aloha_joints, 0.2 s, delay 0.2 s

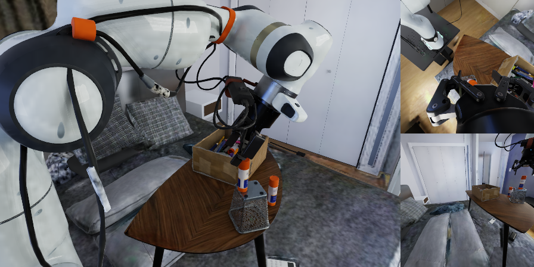R joints -14 -2 -5 -104 18 78 33, 445 -64 217, -29 43 -86, 79 61 3, 88. Camera -59 -337 570, 72 52 -45, 58 -82 -2
[-0.252, -0.029, -0.090, -1.811, 0.321, 1.362, 0.572, 1.00]

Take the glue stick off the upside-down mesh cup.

[-0.310, 0.073, -0.143, -1.702, 0.418, 1.286, 0.664, 1.00]
